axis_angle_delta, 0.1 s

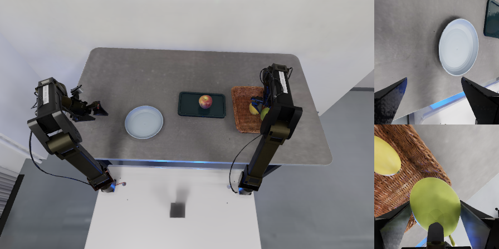R 318 -425 137, -21 -27 -94, -56 -75 34, 70. L 282 365 141, 14 -51 -85, 0 -86 52, 85. Camera -179 -27 921, 48 -1 -88, 1 -100 2

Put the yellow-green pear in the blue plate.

right position: 0.0 0.2 0.2; rotation: 0.46 -0.59 0.67 0.4; gripper: 2.9
left position: 0.0 0.0 0.0; gripper: 8.5
